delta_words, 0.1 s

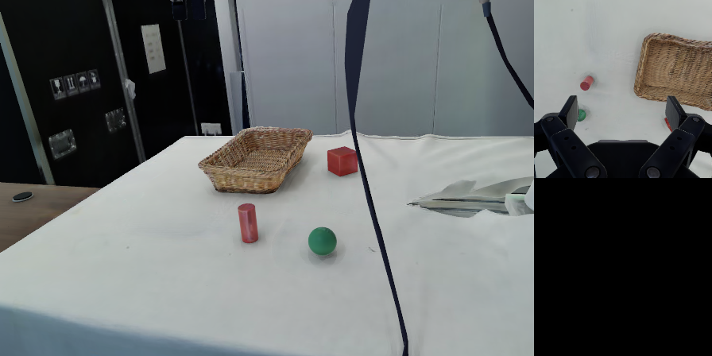R -129 1 728, -6 100 -2, 17 2 98, 88. Camera 352, -3 38 92, 100 9 0

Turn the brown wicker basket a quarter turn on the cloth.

R right 14 down 38 away 34 tipaway 1 ccw 11
